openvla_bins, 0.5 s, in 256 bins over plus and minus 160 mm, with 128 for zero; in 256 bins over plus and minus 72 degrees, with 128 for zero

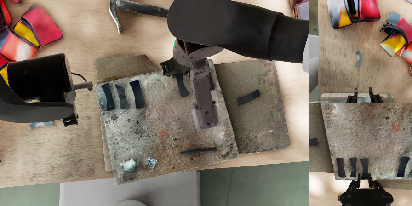R 55 -69 838, -5 19 98, -97 22 -10, 19. L -173 10 795, -7 17 98, -21 -97 16, 31. Camera 857, 6 -19 -98

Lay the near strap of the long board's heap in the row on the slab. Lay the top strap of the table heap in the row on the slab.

129 128 129 128 128 128 116 82 142 127 128 128 128 107
